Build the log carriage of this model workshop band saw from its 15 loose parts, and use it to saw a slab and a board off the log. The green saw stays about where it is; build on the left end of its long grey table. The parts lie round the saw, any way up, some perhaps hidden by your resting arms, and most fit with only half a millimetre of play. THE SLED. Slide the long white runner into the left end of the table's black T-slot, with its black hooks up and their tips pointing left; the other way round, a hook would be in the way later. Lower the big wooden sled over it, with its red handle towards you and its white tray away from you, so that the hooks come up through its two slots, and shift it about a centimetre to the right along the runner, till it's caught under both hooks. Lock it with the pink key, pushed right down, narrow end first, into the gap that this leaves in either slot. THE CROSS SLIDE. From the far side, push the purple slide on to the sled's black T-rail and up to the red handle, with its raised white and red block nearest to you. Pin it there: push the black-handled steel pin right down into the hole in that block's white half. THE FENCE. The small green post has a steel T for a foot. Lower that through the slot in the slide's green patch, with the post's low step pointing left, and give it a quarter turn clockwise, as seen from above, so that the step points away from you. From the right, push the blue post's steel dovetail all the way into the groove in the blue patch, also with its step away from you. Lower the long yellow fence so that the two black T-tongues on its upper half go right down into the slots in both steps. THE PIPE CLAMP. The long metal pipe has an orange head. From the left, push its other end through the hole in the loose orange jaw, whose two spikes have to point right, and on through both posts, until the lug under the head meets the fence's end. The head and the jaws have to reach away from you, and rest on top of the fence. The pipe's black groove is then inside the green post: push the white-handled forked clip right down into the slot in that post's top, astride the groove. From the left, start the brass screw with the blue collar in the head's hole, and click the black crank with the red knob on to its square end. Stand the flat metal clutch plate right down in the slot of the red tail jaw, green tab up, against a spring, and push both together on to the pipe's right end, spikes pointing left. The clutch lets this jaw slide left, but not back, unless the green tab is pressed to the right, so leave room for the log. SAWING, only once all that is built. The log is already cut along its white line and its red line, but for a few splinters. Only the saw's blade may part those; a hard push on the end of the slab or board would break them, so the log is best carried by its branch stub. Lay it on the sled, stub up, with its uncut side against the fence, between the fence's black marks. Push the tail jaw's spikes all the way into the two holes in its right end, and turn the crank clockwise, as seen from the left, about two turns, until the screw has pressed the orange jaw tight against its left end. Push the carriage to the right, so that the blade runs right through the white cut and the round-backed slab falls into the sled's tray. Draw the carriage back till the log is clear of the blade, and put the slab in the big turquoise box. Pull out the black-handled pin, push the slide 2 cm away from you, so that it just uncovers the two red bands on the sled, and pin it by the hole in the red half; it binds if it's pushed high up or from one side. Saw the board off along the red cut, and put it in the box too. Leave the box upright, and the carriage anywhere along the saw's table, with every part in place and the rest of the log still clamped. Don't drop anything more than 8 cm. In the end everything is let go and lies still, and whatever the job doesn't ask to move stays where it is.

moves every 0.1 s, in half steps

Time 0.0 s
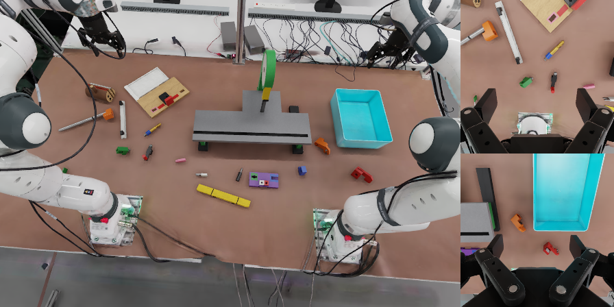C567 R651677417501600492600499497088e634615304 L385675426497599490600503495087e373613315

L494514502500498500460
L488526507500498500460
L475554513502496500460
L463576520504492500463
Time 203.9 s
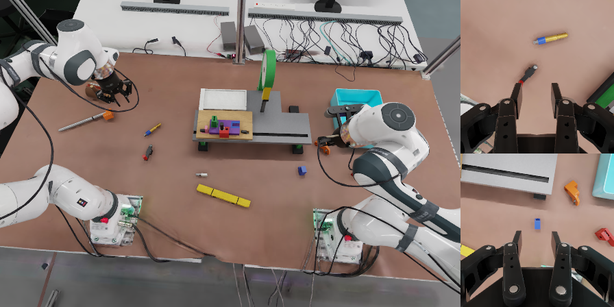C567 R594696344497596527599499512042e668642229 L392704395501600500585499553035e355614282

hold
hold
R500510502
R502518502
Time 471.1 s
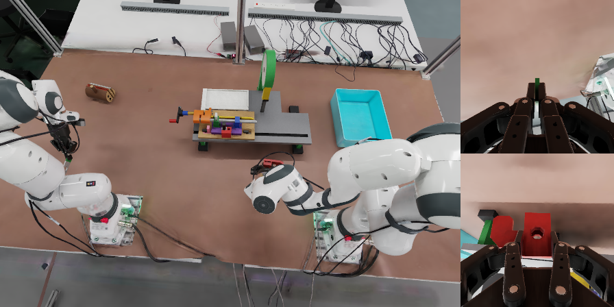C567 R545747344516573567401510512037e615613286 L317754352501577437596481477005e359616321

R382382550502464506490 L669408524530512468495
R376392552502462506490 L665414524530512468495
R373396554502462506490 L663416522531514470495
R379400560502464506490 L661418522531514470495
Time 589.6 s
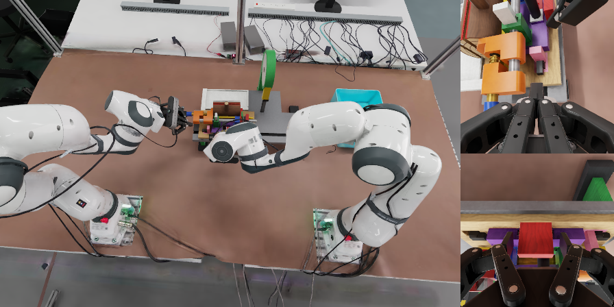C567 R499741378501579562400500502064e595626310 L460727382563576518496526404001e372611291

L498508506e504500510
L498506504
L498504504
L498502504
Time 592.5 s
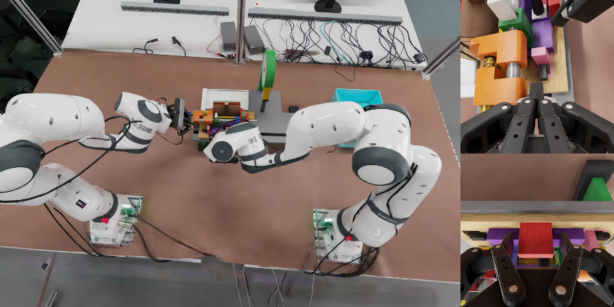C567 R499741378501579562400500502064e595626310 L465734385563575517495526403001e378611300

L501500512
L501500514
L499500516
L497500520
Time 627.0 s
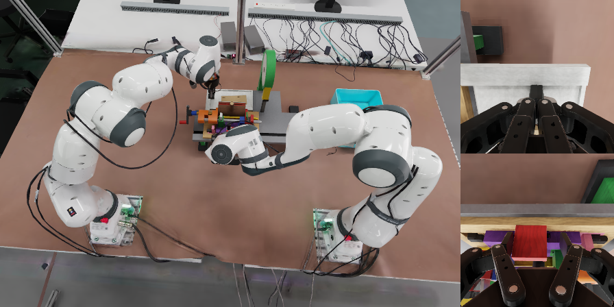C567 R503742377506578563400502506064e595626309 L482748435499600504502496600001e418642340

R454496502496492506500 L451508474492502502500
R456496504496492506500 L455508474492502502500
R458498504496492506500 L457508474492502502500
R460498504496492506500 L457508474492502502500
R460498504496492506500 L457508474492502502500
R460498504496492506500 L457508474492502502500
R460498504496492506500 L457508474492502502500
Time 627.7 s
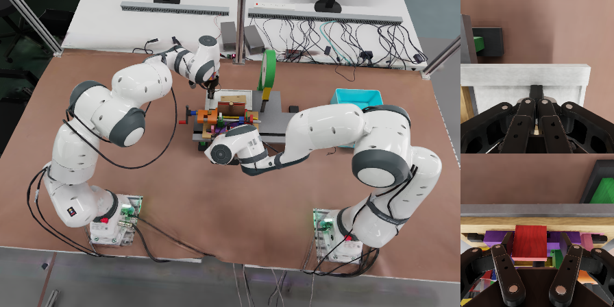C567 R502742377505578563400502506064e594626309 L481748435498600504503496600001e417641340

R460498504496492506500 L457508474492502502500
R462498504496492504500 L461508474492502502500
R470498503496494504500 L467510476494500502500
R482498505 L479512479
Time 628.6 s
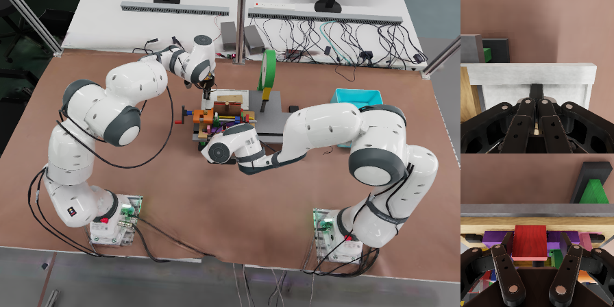C567 R497741377502578562400500503064e593627310 L476747434498600502503498600001e415639338

L495514488
L495512488
L497512488
L498512490
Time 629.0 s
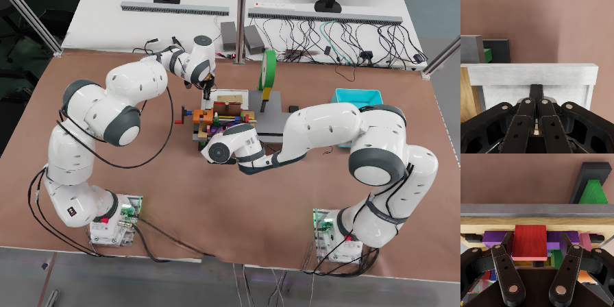C567 R497741377502579562400500503064e593627310 L476747433498600502503498600001e415638338

L498510490
L498510490
L498510490
L498510490
L498510490
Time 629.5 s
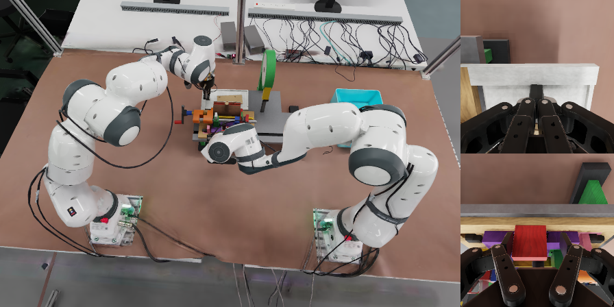C567 R497741377501579561400500503064e593627310 L476747433498600502503498600001e415638338

L498510490
L500508492
L500508494
L500508494
L500508494
L500508494
L500508494
L500508494
L502492494
L504478494
L508460494498504502500
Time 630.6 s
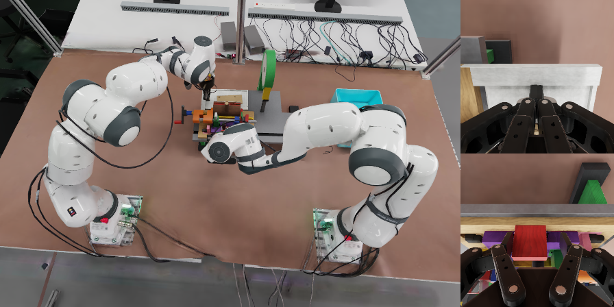C567 R497741377501579561400500503064e593627310 L476747432497600501504499600001e415638338

L512442495498506500500
L516432501496518498500
L520430507494530498500
R502498504 L529428511492544496500
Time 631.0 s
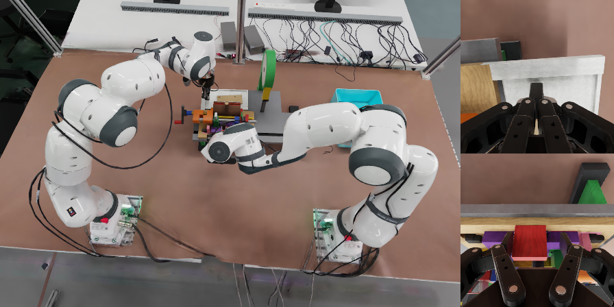C567 R497741377501579561400499503064e594627311 L476741429497600497514503599001e414636337

L537428514490554495500
L547428514488562491500
L555430513487566489500
L565444513487566487500
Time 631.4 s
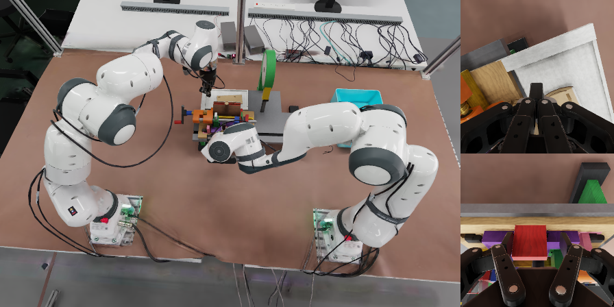C567 R497741378501579561400499502064e594627311 L479731427497600491545510589001e413637338

L575460514487566485500
L585482514485568485500
L593500513483572483500
L597516515483574481500
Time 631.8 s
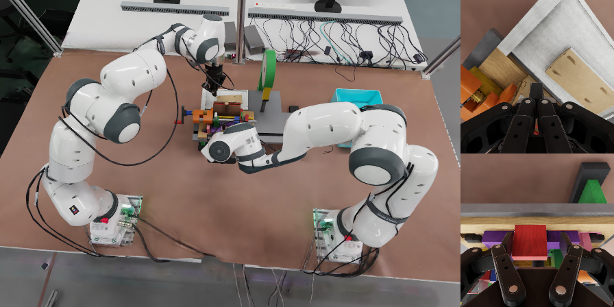C567 R497741378501579561400499502064e594627311 L487728423498598483575513565001e415642342

L599524515483576477500
L593530517485572475500
L587530516487570473500
L575528518489560475500
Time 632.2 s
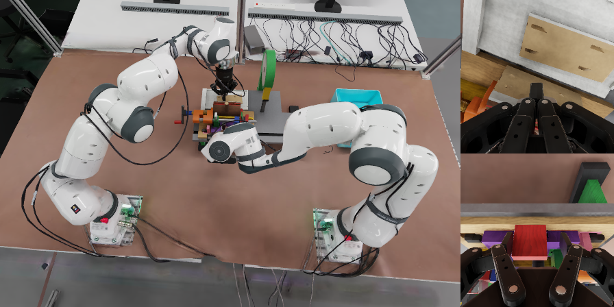C567 R497741378501579561400499503064e594627311 L498733420498596474595510530001e420656349

L563524517489552475500e531678561
L549520520493540478500
L537520524497532482500
L529528517503522488500
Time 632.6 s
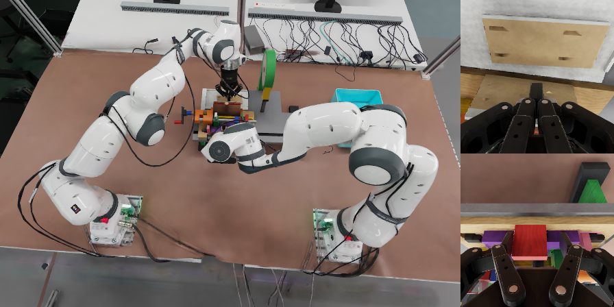C567 R497741378501579561400499503064e594627311 L503736420501595467600502508001e424671354

L526530509504512492500
L518526509504504494500
L512520509504500494500
L509510514504498494500e490480502
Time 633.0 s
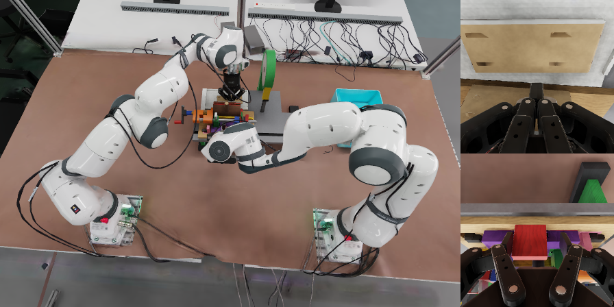C567 R497741378501579561400499503064e594627311 L506742419501595467600501504001e425675355

L503500514504498496500e488478505
L499490510
L499482514
L497482518504494498500
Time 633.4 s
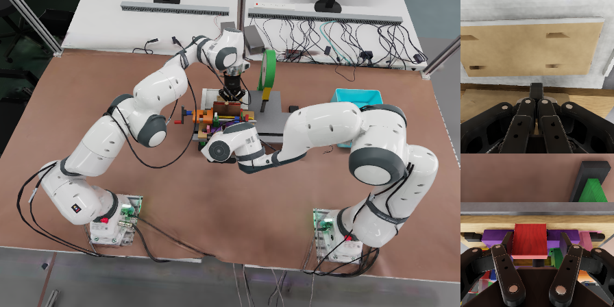C567 R497741378501579561400499503064e594627311 L507743418501594467600500502001e425674354

L497484520504494498500
L497486518504494498500
L497488518504494498500
L495488518504494500500
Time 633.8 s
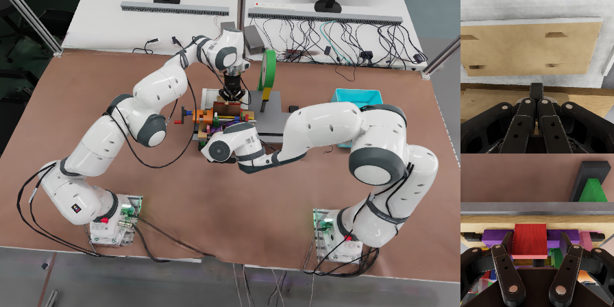C567 R497741378501579561400499503064e594627311 L507743418501594467600499502001e425673354

L495486518504494500500
L495486520504494500500
L497486518504494498500
L497486518504494498500
R502502498 L497486518504494500500e494498506
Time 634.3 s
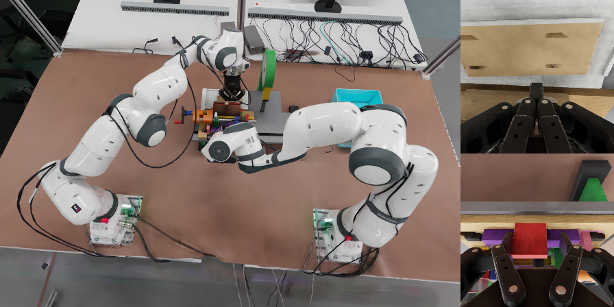C567 R497741378501579561400500502064e594627311 L507743418501594467600499502001e425673354

R502502498 L497486518504494500500e494502506
R502502498 L497486518504494500500e496504506
R502502498 L497486520502494498500e494504506
R502502498 L497486520504494500500
R502502498 L497486520504494500500
R502502498 L497486520504494500500
R502502498 L497486520504494500500
R502502498 L497486520504494500500
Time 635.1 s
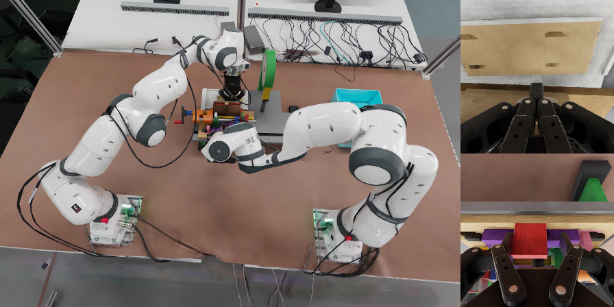C567 R497741378501579562400500502064e594627311 L507743418501595468600499502001e425673354

R502502498 L497488518502494500500
L497490514502494500500
L500498508e498504504
L504504504
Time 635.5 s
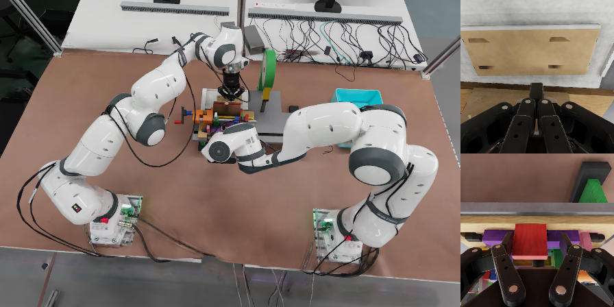C567 R497741378501579561400500502064e594627311 L506740420502595469600500504001e424673355

L504506502
L504506502
L504506502
L504506502
L504506502
L504506502
L504506502
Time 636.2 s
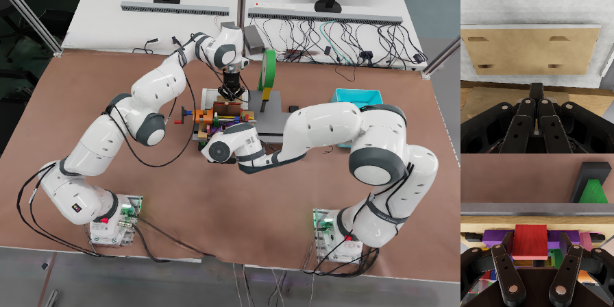C567 R497741378501579561400500502064e594627311 L506740420502595469600500504001e424673355

L504506504
L504506504
L504512502
L504518500
L504524498
L504530494
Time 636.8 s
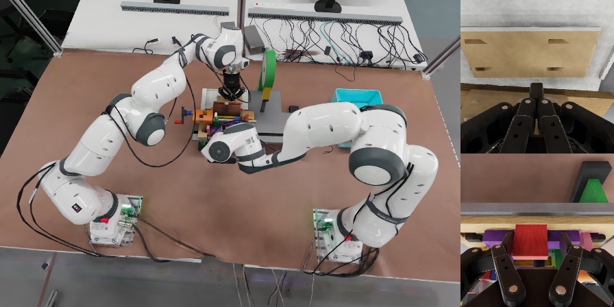C567 R497741378501579561400500503064e594627311 L506742420502595469600499505001e424673355

L502528492
L500526490
L498514490
L498504490
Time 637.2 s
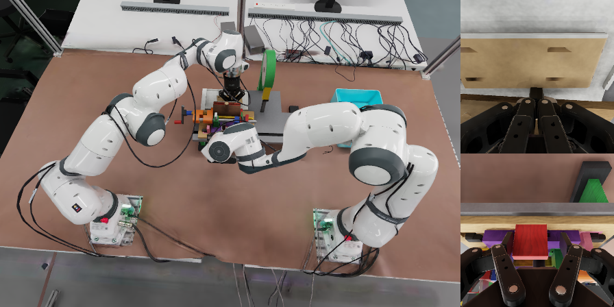C567 R497741378501579561400500503064e594627311 L507746420503595469600499506001e424673355

L496498496
L496498498
L496498504
L496498508
L495498512
L497500516
